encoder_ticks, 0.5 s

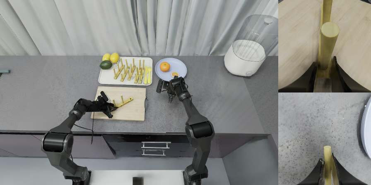R joints 12 108 -95 -6 58 -58, 451 -213 71, 41 -4 -91, 87 -27 41, 8. L joints -4 94 -57 -62 44 95, 365 135 34, 37 -59 -71, -85 -53 0, 18. Camera -137 -38 942, 56 2 -83, 0 -100 -3
2188,3275,970,1975,2704,1386,8,1998,3118,1403,1343,2544,3124,18

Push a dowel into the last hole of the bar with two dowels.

2312,3098,1242,1821,2179,1915,0,1993,3120,1404,1345,2551,3135,0
